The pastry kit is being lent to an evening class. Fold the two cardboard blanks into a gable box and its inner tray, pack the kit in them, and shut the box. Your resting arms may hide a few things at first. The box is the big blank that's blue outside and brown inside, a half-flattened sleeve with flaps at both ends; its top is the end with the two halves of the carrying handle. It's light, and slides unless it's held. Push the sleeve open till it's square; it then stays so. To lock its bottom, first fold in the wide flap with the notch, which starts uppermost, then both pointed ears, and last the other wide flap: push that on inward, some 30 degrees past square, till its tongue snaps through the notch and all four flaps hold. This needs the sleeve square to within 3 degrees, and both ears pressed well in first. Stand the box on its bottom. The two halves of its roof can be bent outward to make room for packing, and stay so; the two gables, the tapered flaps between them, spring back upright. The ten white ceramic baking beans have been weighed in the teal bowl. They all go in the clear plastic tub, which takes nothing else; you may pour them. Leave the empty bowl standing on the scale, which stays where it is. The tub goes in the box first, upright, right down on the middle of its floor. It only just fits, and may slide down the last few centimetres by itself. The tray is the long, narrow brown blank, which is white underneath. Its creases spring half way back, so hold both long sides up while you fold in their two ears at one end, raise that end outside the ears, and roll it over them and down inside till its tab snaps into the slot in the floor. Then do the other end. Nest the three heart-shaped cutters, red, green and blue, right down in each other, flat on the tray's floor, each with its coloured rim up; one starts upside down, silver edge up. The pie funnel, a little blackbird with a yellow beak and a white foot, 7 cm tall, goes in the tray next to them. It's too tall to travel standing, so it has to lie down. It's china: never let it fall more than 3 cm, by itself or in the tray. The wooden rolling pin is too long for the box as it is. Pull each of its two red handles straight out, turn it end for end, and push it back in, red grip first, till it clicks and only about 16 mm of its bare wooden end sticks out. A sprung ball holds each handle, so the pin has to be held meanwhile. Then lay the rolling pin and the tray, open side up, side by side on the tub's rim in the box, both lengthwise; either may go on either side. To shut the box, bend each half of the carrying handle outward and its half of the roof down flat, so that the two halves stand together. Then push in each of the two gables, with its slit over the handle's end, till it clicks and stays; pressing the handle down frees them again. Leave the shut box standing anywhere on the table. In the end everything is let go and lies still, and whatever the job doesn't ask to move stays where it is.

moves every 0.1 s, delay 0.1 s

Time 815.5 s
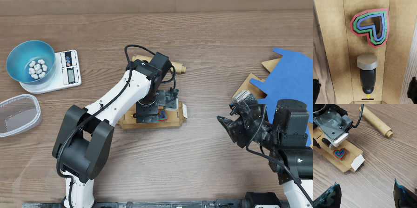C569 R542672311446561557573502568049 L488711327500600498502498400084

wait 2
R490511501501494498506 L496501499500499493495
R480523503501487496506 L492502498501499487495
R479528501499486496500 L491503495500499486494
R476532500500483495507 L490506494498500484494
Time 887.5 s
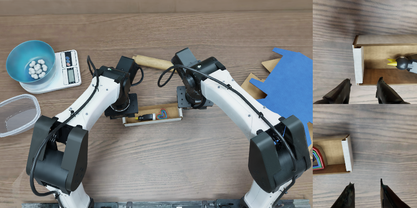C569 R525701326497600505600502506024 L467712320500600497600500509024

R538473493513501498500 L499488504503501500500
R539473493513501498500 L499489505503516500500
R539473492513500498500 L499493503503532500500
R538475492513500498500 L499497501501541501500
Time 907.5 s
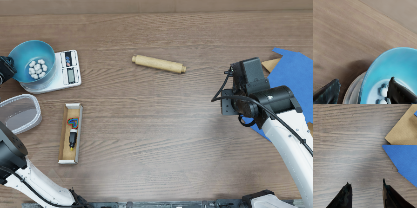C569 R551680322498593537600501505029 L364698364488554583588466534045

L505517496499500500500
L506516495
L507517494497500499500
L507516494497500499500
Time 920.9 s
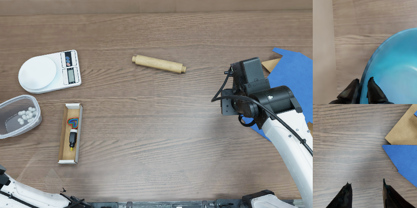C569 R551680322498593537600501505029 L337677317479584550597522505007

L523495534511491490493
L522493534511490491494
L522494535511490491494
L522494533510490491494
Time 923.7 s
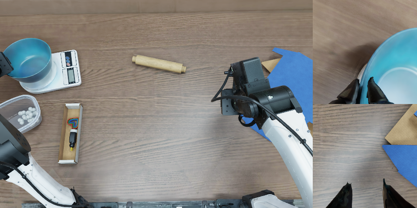C569 R551680322498593537600501505029 L364695362484575564590485540007

L502497504503500498494
L502497504503500498494
L502497504502500498494
L502498503
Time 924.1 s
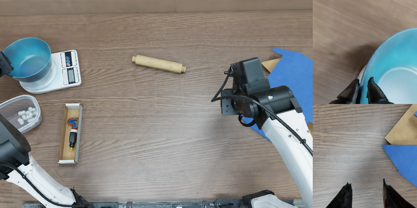C569 R551680322498593537600501505029 L364695362483574565590485541007

L502498503
L501498502
L500498502
L500498502
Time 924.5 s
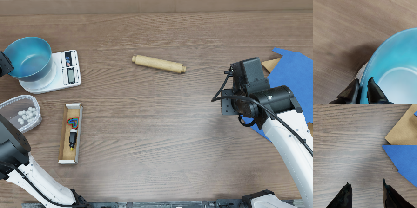C569 R551680322498593537600501505029 L365695362485574566590483540007

L499498501
L499497501
L499497501
L499496501
L499496501
L500502498505500502494
L501508496508500502494
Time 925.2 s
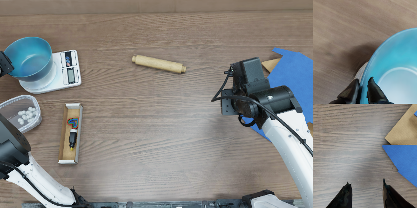C569 R551680322498593537600501505029 L365695363484573567590483540007

L505515488507500500494
L506508485503499499494
L504496490504499500494
L502492492504499501494
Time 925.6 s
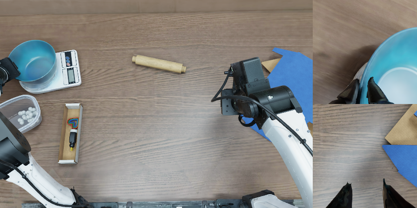C569 R551680322498593537600501505029 L366702363485569571591481538007

L502494492504499501494
L502496491504499501494
L502497490503499501494
L501499491
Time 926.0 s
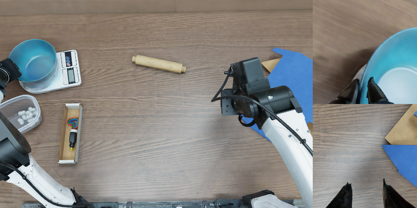C569 R551680322498593537600501505029 L367702364484565574591480537007

L499501492501499501494
L499500492
L499501491
L499501491
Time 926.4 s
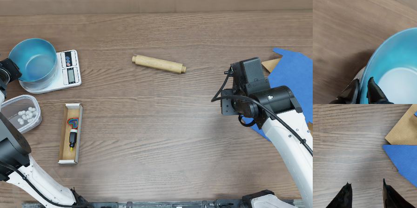C569 R551680322498593537600501505029 L367702364484563576591480536007

L499501491
L499501491
L499501491
L499501493
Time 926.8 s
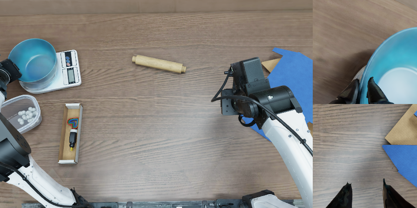C569 R551680322498593537600501505029 L367702364484563576591480536007

L498501495
L498500497499500501538
L498500498499500501538
L498499499499500501523
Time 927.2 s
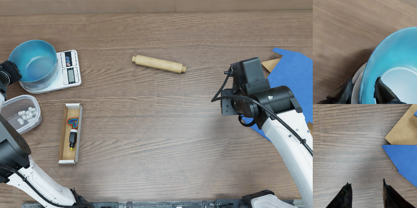C569 R551680322498593537600501505029 L367703362484563576591479537032

L499498500
L499497501
L499497501
L499497502
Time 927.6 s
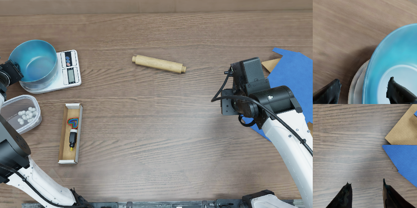C569 R551680322498593537600501505029 L366703362483564575591480537044

L500496502
L500496502
L499496502
L499497502
L499496502
L499496502
L499496502
L499496502
L500497502
L500498501
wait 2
R515503499500503501500 L497493500501499501500
R530506498499506501500 L494487500502499502500
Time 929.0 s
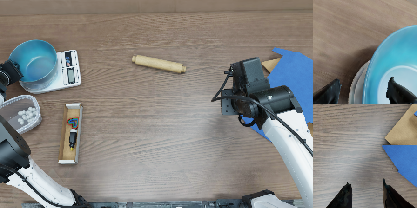C569 R551680322498593537600501504029 L366703362483564575591481537044

R541509496498508500500 L492481500503499502500
R530508495498505500500 L492484499502499502500
R529505496499504501500 L493489498
R533503498500504501500 L496494497
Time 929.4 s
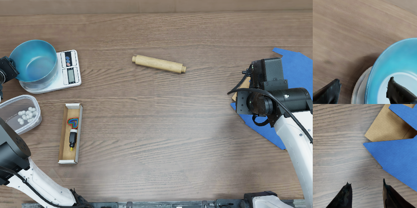C569 R563682322502594535600500494029 L364697362481562577591481537044

R540502499500506501500 L497496497
R540504499500505501500 L497488498
R539504499499505501500 L498480499
R539506500499504501500 L498474500
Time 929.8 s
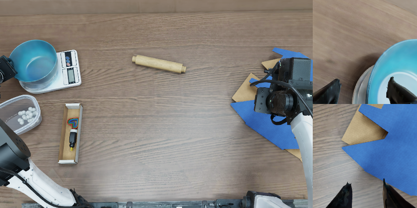C569 R577681322505593535599501484029 L364696362481563576591481538044

R525506501 L498480500
R526506502499502502500 L499483500
R531505502499503502500 L501486498499501499500
R540505502499505501500 L501483497
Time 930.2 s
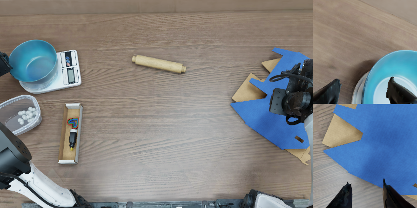C569 R588683321507594533597501477029 L364689362481562576591481538044

R527501505 L500484499
R527499506501502501500 L513487494502506502500
R533499506502504501500 L527493487501511503500
R543501505501506501500 L539499481501515503500
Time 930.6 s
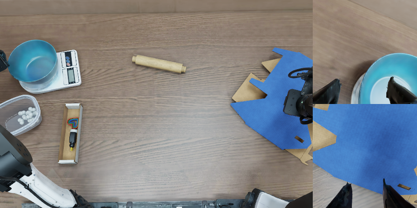C569 R599685320508595531596501471029 L365683361482562577592482536044

R529500505501503501500 L531505487500512502500
R529499506501503500500 L532509487500513502493
R533499506502504500500 L537511484500515503493
R543501505501506500500 L545511480501517503500
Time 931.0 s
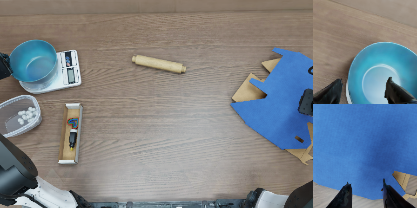C569 R610686320510595530593501464029 L373679355487559579595486527039

R530502504501504501500 L535507488501514503500
R530501504501503501500 L536507488501515503500
R535500504501504501500 L539510485501516503500
R544502503501506500500 L546511480501518503500
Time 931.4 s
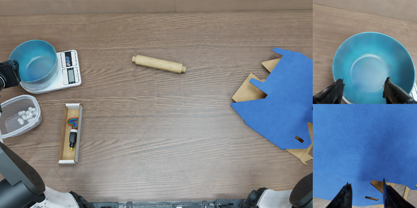C569 R621687320512595529590501457029 L382678350493557582599491514037

R545505502500507501500 L548508480502519504492
R545505502500507501500 L548506481502520505492
R545503503500507501500 L547508480502520505500
R544506500500507501500 L548509479502520504500
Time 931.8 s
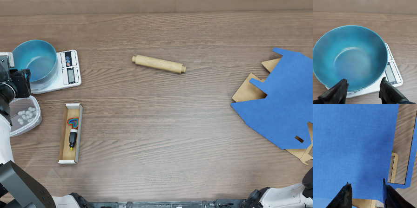C569 R636688320515595527586501449029 L395675344503554584600497498030

R543509499499507502500 L549511477501520504500
R542511497498507503500 L548512478501520503500
R533519499499505502500 L548512478501520504492
R526525501500504501500 L548513477501520504492
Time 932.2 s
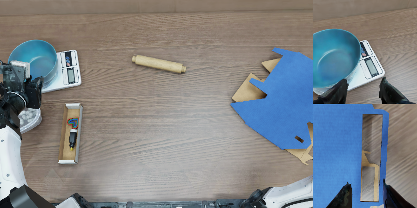C569 R649691319516596524581501441029 L407673337513551585598505482028

R520528503 L547513477500519504500
R512522502 L546515477500519504500
R506515499 L546518476501520504500
R503509499 L544520477500519503500
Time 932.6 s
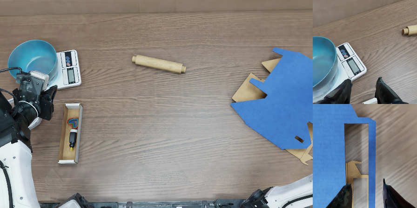C569 R655697320517596524579501439029 L420672331524549584593513466023

R503507499 L544524477500519503492
R503507499 L544526476500519503492
R503507499 L541528476500519503500
R502507499 L541529476500519503500
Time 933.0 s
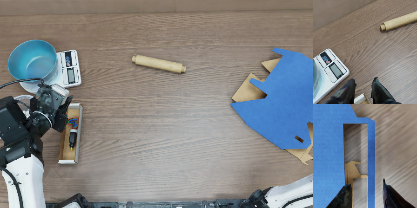C569 R655697320517596524579501439029 L433675324535548580585521451015

R501505500 L541530475500519503500
R500502501 L540530475499518503500
L540530475499518503494
L541530474499519504494
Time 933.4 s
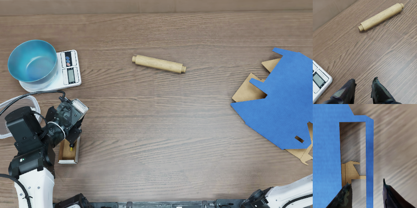C569 R656699320516596524579502439029 L444679318545548575573529438013

L539531474499518503500
L538531474499517504500
L536531474498516504500
L532529477498514504500
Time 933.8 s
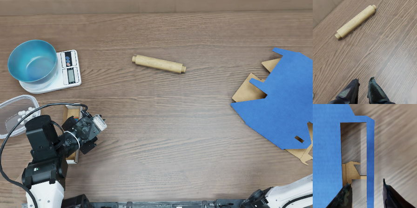C569 R656699320516596524579502439029 L457684310555548568559535427009

L522525483497510503500
L517524486497508503491
L516523487497507503492
L515524487496507503500
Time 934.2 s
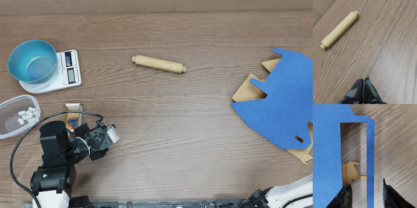C569 R656699320516596524579502439029 L465686306561549563548540422000

L513523489496506502500
L510521490496505502500
L509521490495504502500
L509521490495504501500
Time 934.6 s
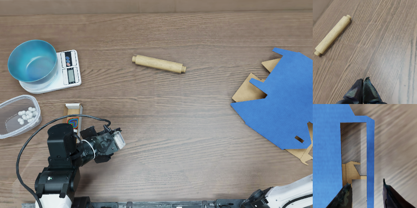C569 R656699320516596524579502439029 L469688304563549560542543420000

L509521490495504501500
L509521490495504501500
L507519492495503501500
L504518493495502501500
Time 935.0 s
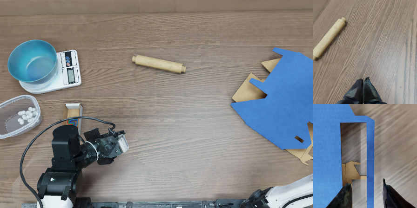C569 R656699320516596524579502439029 L471689302564550558538545419000

L502518494494501501500
L502518494494501500500
L502518494494501500500
L502518494494501500500
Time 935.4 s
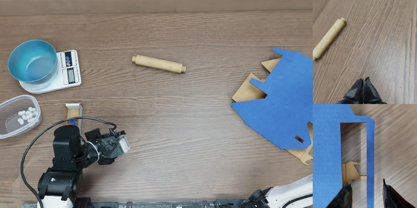C569 R656699320516596524579502439029 L471689302564550558538545419000

L502514495495501500500
L501509497497501500500
L500504499
L500502500
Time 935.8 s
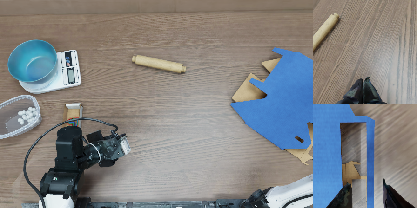C569 R656699320516596524579502439029 L472693301565553555537542417000

hold
hold
hold
R500513498499500501500
R500526495498500502500
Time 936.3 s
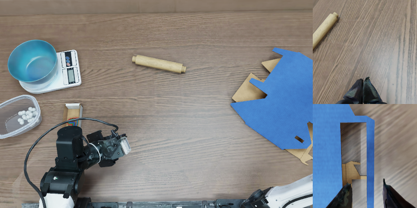C569 R656699320516596524579502439029 L472693301565553555537541417000

R497531494497500503500
R495528494497500503500
R499516499500500500500
R502508501501500498500
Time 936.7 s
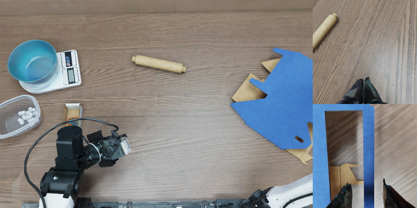C569 R656707319515596523579502439029 L472693301565553555536541417000

R500505500
R498503499
R498502498
R498502498
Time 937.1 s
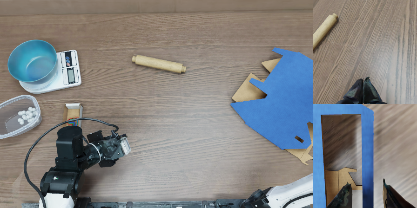C569 R657708320516596524579502439029 L472693301565553555536541417000

R498502498
R498502498
hold
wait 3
R500499500500499499471
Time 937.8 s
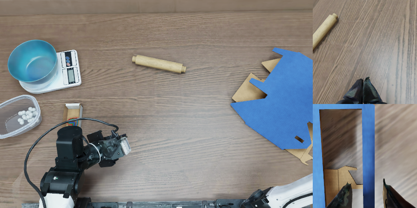C569 R656709319516596524579502439029 L472693301565553555536541417000

R500499500500499500471
R500498501500500500491
R500498501500500500492
R501498501500500499491
R486497504501494500491
R471497508500489500491
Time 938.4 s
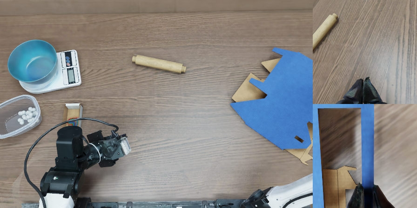C569 R656710319516596524579502439009 L472693301565553555536541417000

R470496507500489500491
R465489514502486498491
R463486516504484497491
R458486517504482498491
